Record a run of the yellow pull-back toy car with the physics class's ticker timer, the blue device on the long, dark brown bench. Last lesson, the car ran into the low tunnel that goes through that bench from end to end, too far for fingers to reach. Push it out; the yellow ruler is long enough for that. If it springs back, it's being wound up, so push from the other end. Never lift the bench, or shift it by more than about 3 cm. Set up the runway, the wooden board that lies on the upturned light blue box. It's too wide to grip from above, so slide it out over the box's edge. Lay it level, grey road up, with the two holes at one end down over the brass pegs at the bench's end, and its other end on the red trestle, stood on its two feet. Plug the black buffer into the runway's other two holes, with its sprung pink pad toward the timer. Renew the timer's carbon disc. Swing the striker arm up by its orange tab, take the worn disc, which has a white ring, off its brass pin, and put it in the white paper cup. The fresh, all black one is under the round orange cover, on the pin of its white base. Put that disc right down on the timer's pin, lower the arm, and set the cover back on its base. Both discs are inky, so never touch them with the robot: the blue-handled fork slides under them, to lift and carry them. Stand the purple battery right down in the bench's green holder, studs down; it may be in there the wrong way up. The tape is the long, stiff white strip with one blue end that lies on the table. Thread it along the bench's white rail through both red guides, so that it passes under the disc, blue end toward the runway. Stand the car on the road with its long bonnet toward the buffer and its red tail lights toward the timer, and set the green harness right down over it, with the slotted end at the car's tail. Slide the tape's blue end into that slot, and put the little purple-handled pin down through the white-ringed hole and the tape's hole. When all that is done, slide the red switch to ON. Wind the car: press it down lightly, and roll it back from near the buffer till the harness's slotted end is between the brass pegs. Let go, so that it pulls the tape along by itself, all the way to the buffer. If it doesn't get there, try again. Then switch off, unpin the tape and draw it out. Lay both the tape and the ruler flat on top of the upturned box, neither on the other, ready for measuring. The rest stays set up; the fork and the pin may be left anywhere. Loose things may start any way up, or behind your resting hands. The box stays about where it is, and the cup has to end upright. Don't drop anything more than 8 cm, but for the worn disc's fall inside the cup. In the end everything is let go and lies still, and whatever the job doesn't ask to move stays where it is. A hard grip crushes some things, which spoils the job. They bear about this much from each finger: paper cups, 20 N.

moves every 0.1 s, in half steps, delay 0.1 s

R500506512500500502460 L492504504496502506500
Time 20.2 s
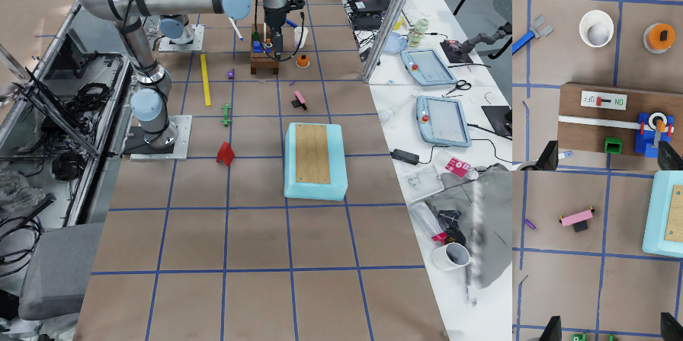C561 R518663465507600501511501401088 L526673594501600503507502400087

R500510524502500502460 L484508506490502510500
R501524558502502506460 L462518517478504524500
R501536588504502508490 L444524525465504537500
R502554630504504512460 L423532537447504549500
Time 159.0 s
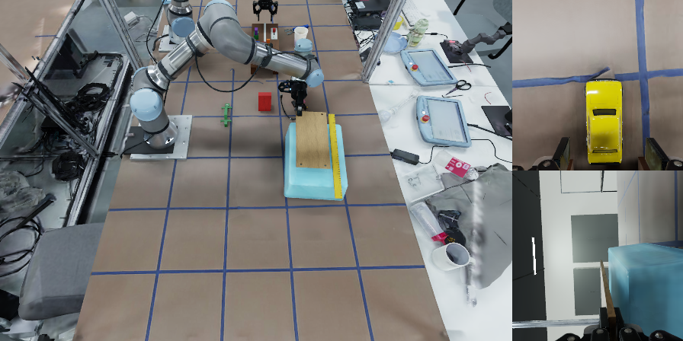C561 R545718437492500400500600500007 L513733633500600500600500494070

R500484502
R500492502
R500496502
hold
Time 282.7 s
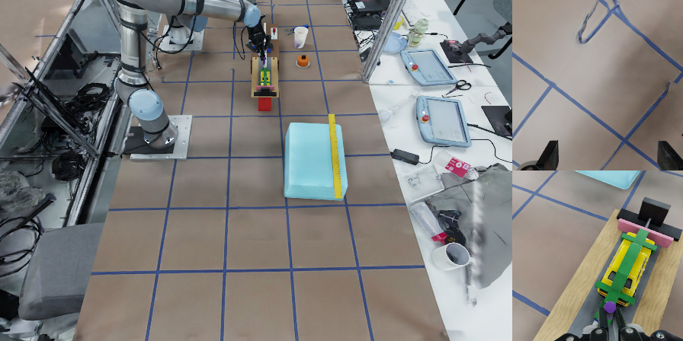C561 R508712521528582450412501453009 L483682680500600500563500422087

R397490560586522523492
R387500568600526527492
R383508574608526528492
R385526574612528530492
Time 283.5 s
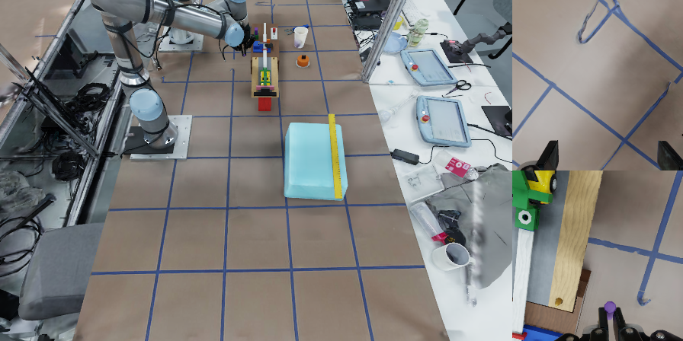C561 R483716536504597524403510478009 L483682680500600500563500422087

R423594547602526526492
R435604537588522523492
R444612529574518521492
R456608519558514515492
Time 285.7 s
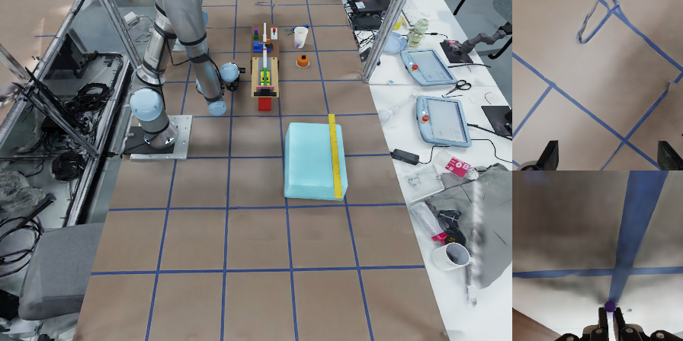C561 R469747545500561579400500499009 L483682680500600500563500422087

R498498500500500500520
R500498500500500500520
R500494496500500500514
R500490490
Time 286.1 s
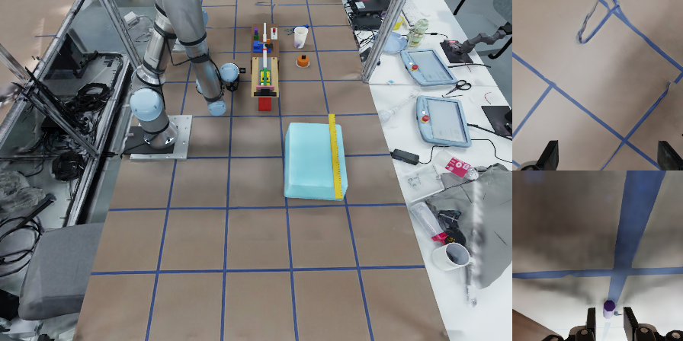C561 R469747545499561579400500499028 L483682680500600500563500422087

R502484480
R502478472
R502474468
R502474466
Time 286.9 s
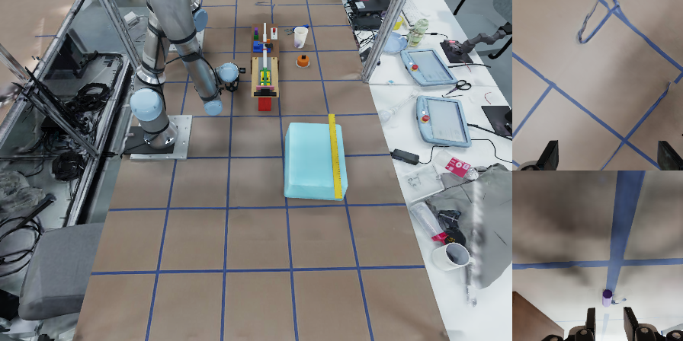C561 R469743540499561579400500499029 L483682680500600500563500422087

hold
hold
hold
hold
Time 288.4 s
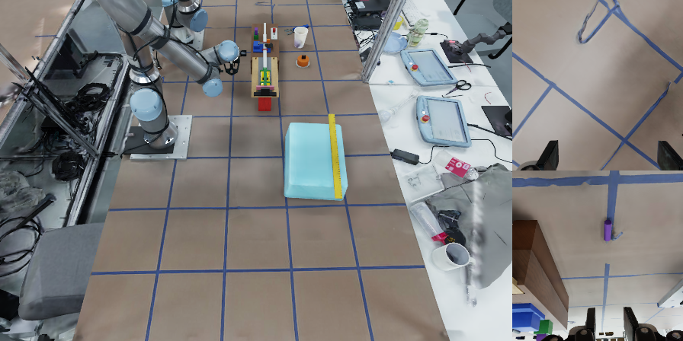C561 R472717541498564577400499499029 L483682680500600500563500422087

R614416618448500507500
R634444634442500505500
R648476642438502501500
R656500646436502497500
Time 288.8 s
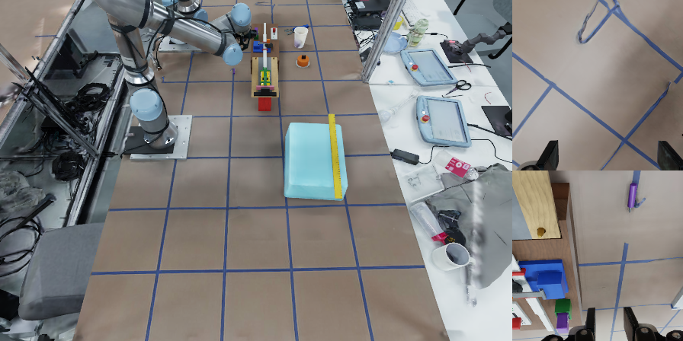C561 R485705554496578563400496499029 L483682680500600500563500422087

R648520636440504495500
R638534624446504493500
R609540598458502493500
R585540577468502492500
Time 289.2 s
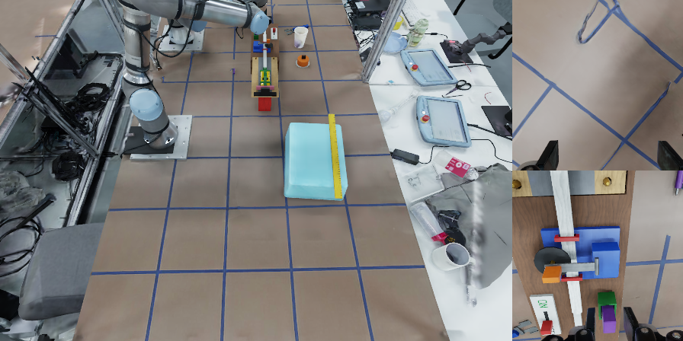C561 R503706570498591541400497501029 L483682680500600500563500422087

R555532551478500494500
R532522532486500496500
R516514518492500498500
R508508510
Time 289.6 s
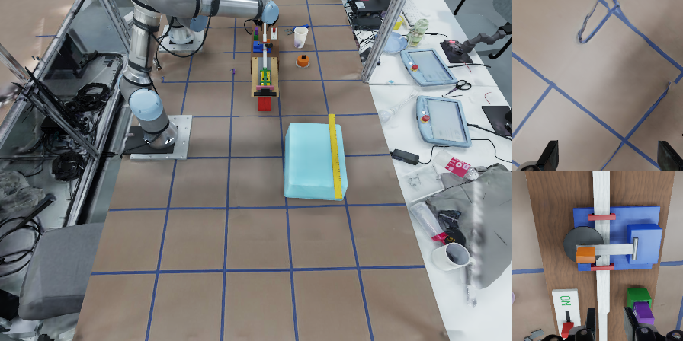C561 R511710577500595532400500502029 L483682680500600500563500422087

R502506506
R500504504
hold
hold
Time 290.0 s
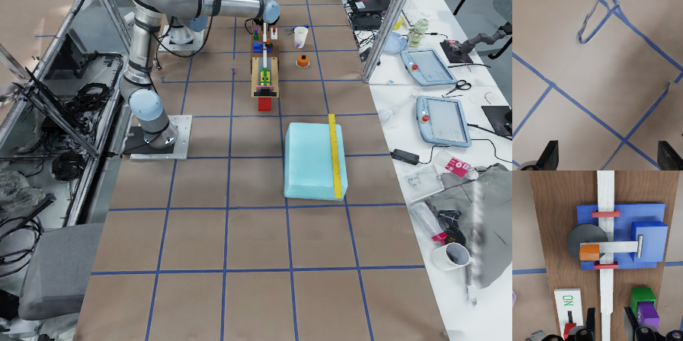C561 R512710578501595530400500502029 L483682680500600500563500422087

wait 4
R500504498
R500510498
R500524496
R502536496
R502554494
R502566494502500500500
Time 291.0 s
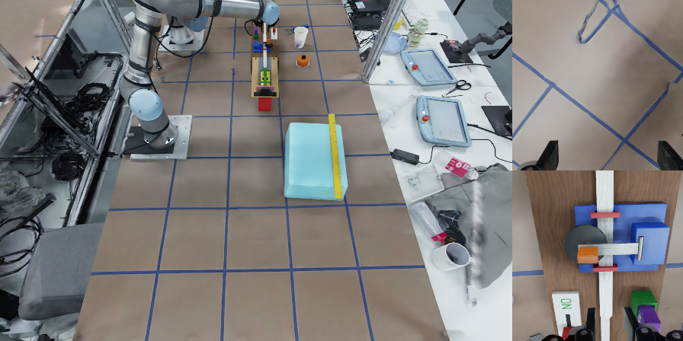C561 R512713578501595530400500502029 L483682680500600500563500422087

R502568494
R502568496
R502556498
R500546502
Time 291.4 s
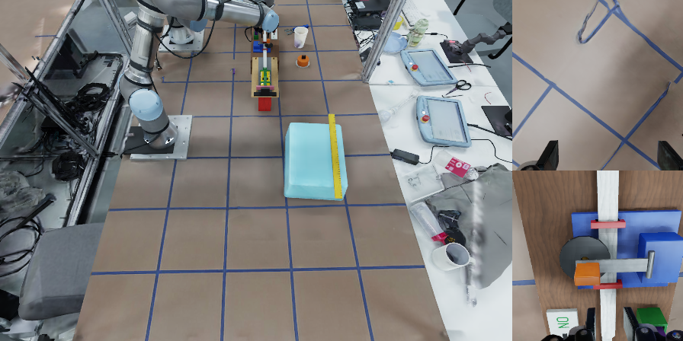C561 R512720577501595531400500502029 L483682680500600500563500422087

R500532502
R500522502
R500512500
R500508500
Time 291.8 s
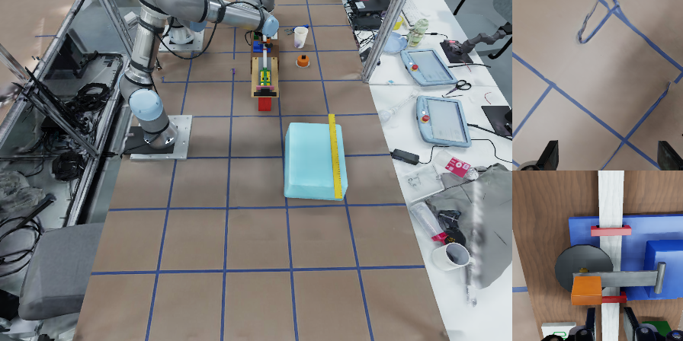C561 R512725577501595531400500502029 L483682680500600500563500422087

R500504500500500500472
R500504500500500500472
R500502500500500500472
hold
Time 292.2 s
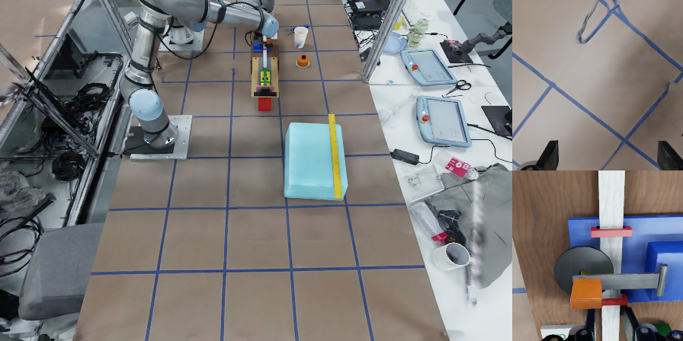C561 R512725577501595531400500502024 L483682680500600500563500422087

R500500500500500500482
R500500500500500500486
R500500500500500500486
R500500502500500500486
R500500506
R500498514
R502498522
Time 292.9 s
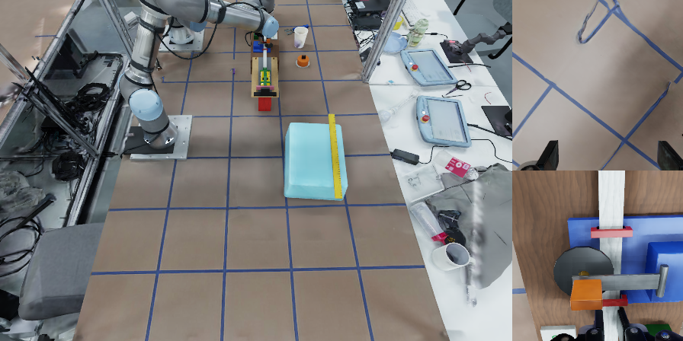C561 R512726577501595531400500502015 L483682680500600500563500422087

R503498540
R503498556
R503498576
R503496592
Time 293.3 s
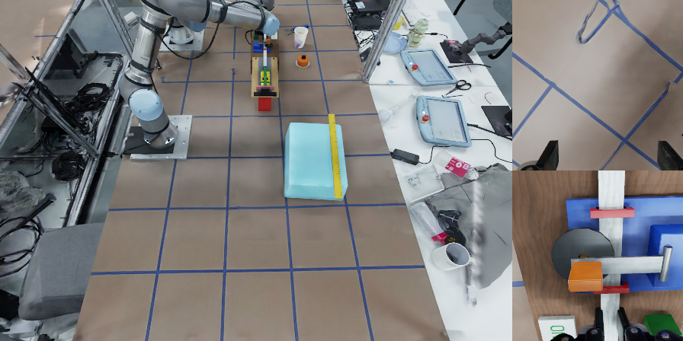C561 R512726582501595531400500502015 L483682680500600500563500422087

R504496608
R504498620
R504498626
R502498630
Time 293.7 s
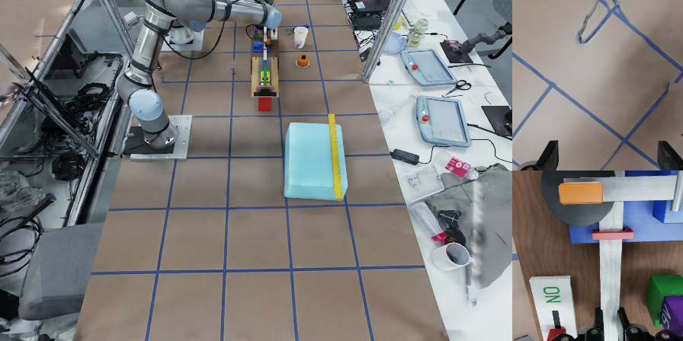C561 R513726594501595531400500502015 L483682680500600500563500422087

R502498632
R502498634
R502498634
R502498634
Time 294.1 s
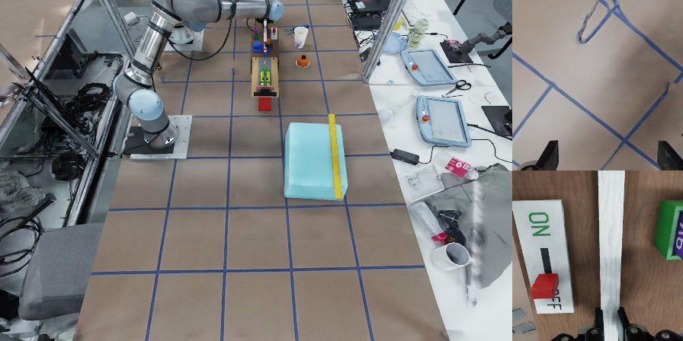C561 R513726610501595531400500502015 L483682680500600500563500422087

R502496632
R502494632
R502476620
R502456608
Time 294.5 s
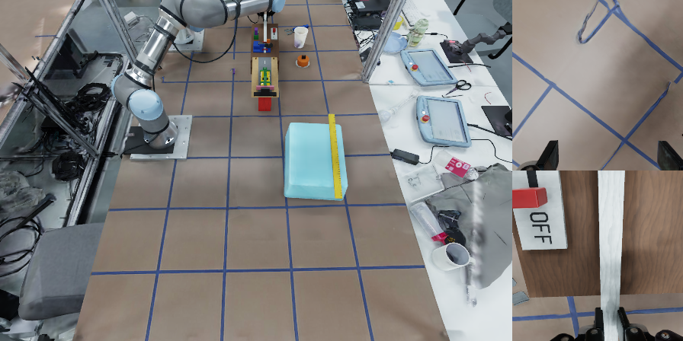C561 R514725626501595531400500502015 L483682680500600500563500422087

R503420574
R507390544
R510376490498502500490
R515370444
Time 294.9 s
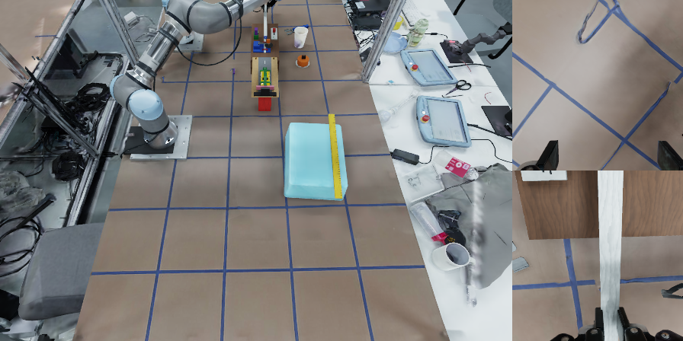C561 R514717636501595531400500502015 L483682680500600500563500422087

R522396388496502498490
R532414342496502498490
R535444295494502498490
R539468263494502498490
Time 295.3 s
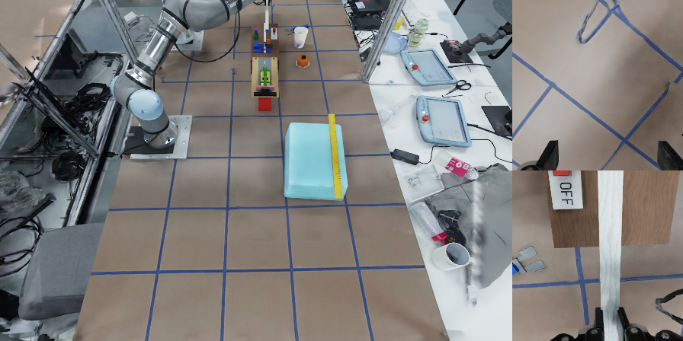C561 R516705625501596529400500502015 L483682680500600500563500422087

R540482239
R542490225496502498490
R540496219496502500490
R540496215
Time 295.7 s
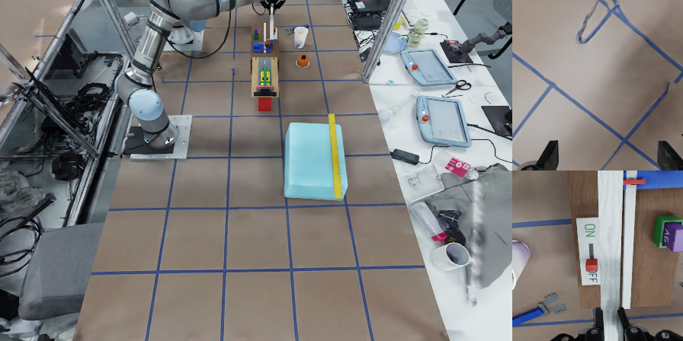C561 R522703596501596527400500503015 L483682680500600500563500422087

R540498215
R540498213498502500490
R540498213
R540498213
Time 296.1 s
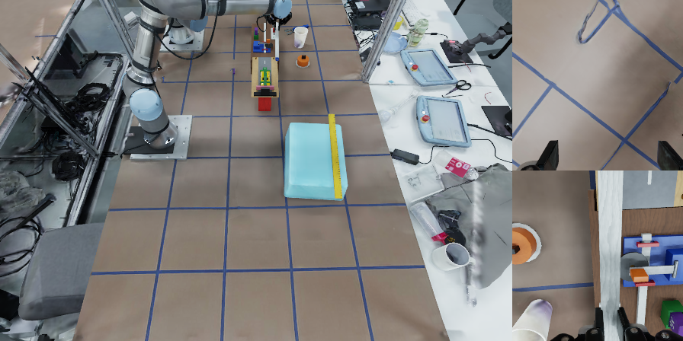C561 R527703562501597526400500504015 L483682680500600500563500422087

R542496215498502502490
R542496215
R542496215
R542498215502502502490
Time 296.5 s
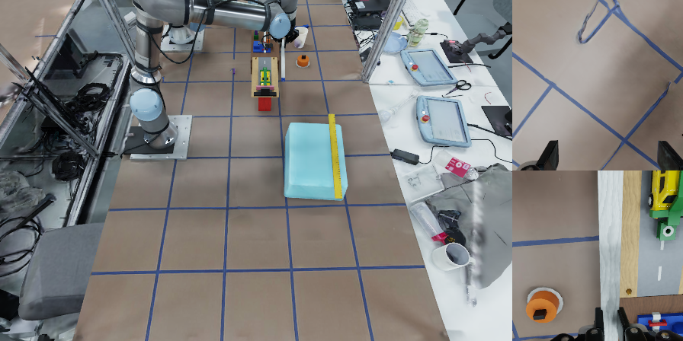C561 R532703528501597525400499505015 L483682680500600500563500422087

R542498215
R542498215
R542496215504502500490
R542496215
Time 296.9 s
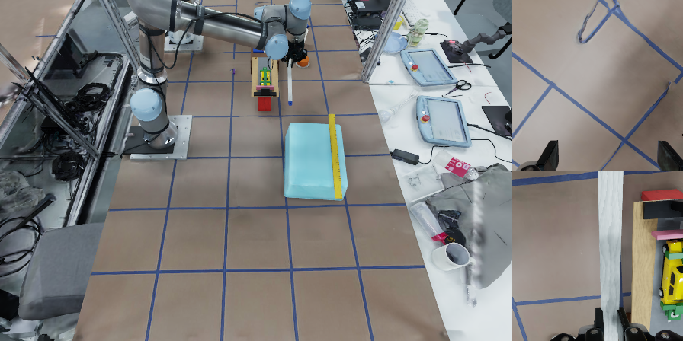C561 R538703494500597526400499505015 L483682680500600500563500422087

R542496215506504498490
R544498215506504498490
R544512225506504498490
R544528233506504498490
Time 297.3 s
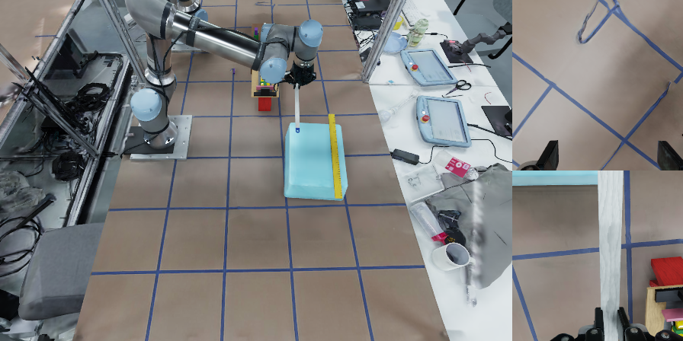C561 R543703460500596528400499506015 L483682680500600500563500422087

R539556263506502498490
R533578293
R526590344
R518594384
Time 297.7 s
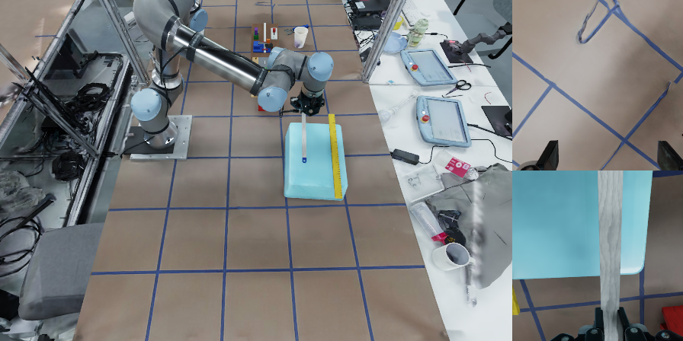C561 R548709431501595530400499507015 L483682680500600500563500422087

R513580426
R507566456
R502548476
R500532488
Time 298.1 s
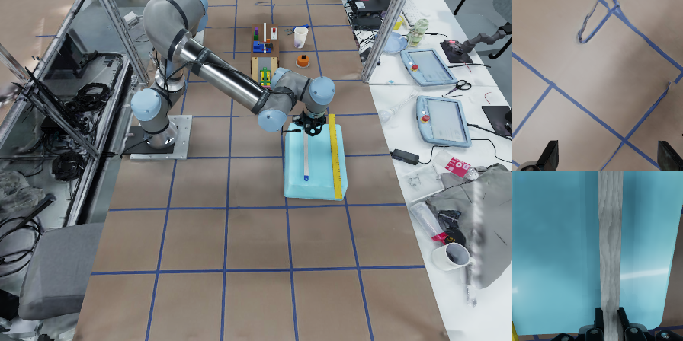C561 R550719420502595531400499507015 L483682680500600500563500422087

R500520494
R500510496
R500506498
hold
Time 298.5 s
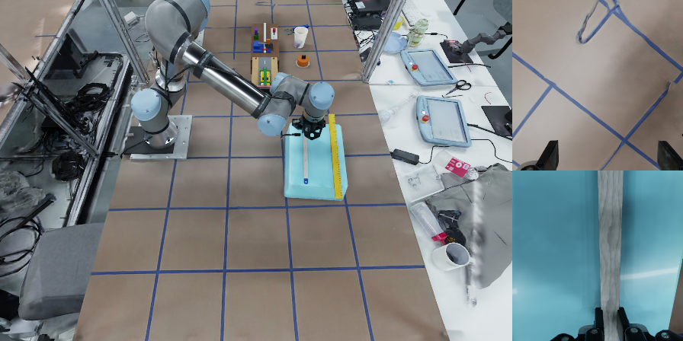C561 R550722419502595531400499507015 L483682680500600500563500422087

hold
hold
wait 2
R500498498500502498526
R500498498500502498526
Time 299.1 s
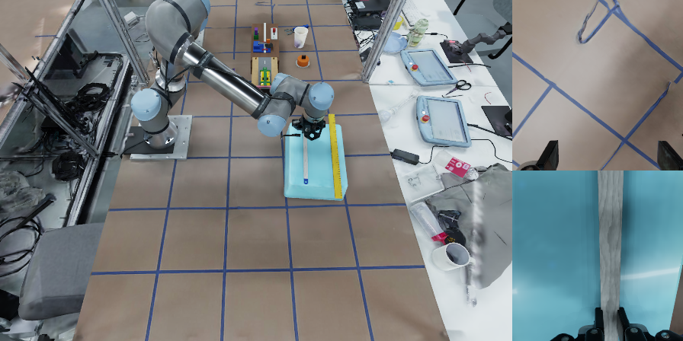C561 R550723419502595531400500507015 L483682680500600500563500422087

R500498500500502500526
R500496500500502500526
R502488498500500500520
R500484496500500500505
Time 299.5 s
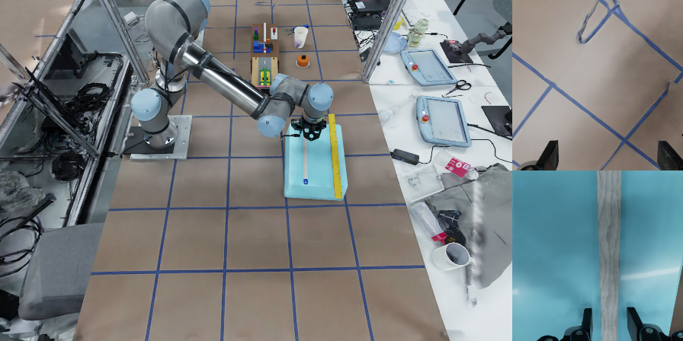C561 R550723419502595531400500508038 L483682680500600500563500422087

R500466492
R500452486
R500432480
R500416474
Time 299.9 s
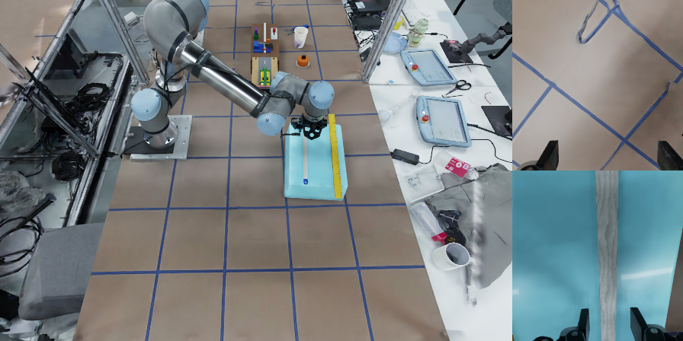C561 R550719418502595531400500508040 L483682680500600500563500422087

R500412472
R500412472
R498426476
R498440480
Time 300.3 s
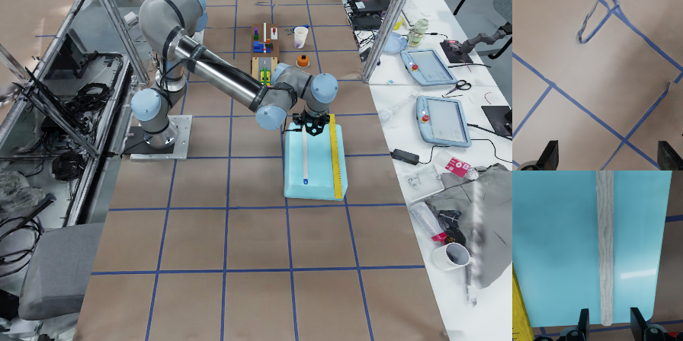C561 R550710415502595531400500508040 L483682680500600500563500422087

R498460486
R500476490
R500486494
R500494496
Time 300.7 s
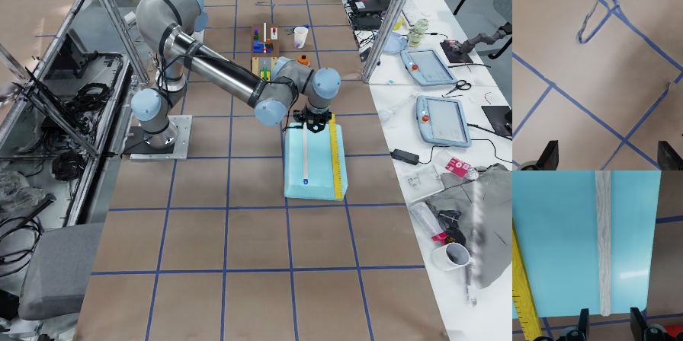C561 R549704413502595531400500508040 L483682680500600500563500422087

R500496498
hold
hold
hold
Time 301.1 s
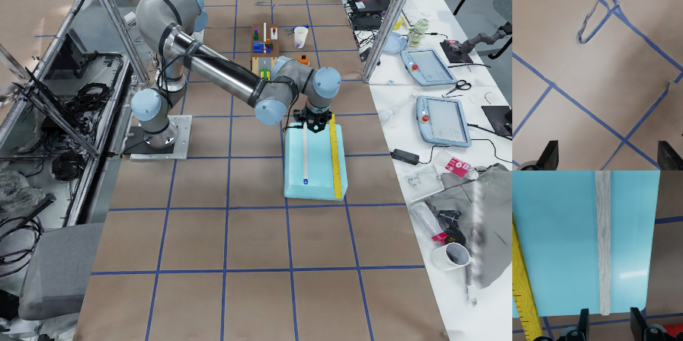C561 R549703413502595531400500508040 L483682680500600500563500422087

hold
hold
hold
hold
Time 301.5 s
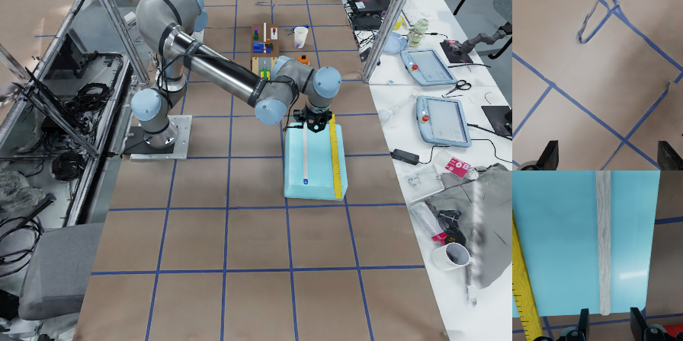C561 R549703413502595531400500508040 L483682680500600500563500422087

hold
hold
hold
hold
